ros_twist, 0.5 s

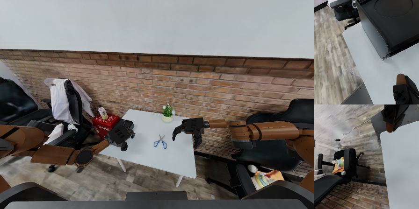R 458 -236 155, -39 -19 -90, -80 -42 43, 131, tips -94 -51 164, -165 -191 132, -143 -215 127, -37 -90 44, -19 -109 35. L 542 257 37, 3 13 -99, 100 -3 3, 76, tips -96 70 153, -122 148 154, -97 166 151, -37 90 42, -19 109 35. Base. Camera 91 0 743, 82 -1 -57, -1 -100 0

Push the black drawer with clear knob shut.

right_twist: {linear: {x: 0.000, y: 0.000, z: 0.000}, angular: {x: 0.00, y: 0.00, z: 0.00}}
right_gripper: {position: 0.131}
right_thumb: {thumb_x: 0.000, thumb_y: 0.000, thumb_z: 0.000}
right_index: {index_x: 0.000, index_y: 0.000, index_z: 0.000}
right_middle: {middle_x: 0.000, middle_y: 0.000, middle_z: 0.000}
right_ring: {ring_x: 0.000, ring_y: 0.000, ring_z: 0.000}
right_little: {little_x: 0.000, little_y: 0.000, little_z: 0.000}
left_twist: {linear: {x: 0.015, y: 0.049, z: -0.001}, angular: {x: 0.00, y: 0.00, z: 0.00}}
left_gripper: {position: 0.075}
left_thumb: {thumb_x: 0.000, thumb_y: 0.000, thumb_z: 0.000}
left_index: {index_x: 0.000, index_y: 0.000, index_z: 0.000}
left_middle: {middle_x: 0.000, middle_y: 0.000, middle_z: 0.000}
left_ring: {ring_x: 0.000, ring_y: 0.000, ring_z: 0.000}
left_little: {little_x: 0.000, little_y: 0.000, little_z: 0.000}
cmd_vel: {linear: {x: 0.000, y: 0.000}, angular: {z: 0.000}}
